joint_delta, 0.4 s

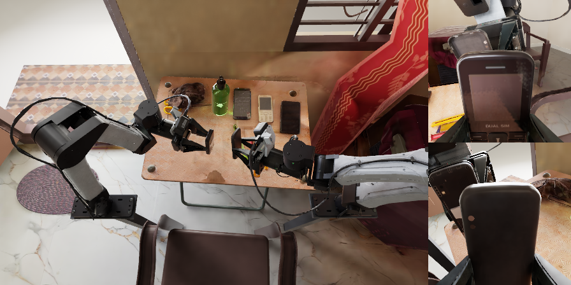R joints 73 71 25 30 13 17, 147 -51 175, 49 83 -27, 81 -55 -22, 45. L joints -40 103 33 69 70 1, 166 54 171, -34 -94 -1, -94 34 1, 45. Camera -151 22 843, 42 1 -91, 0 -100 -1

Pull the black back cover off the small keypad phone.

R465431568128509639489 L500500500502501500489
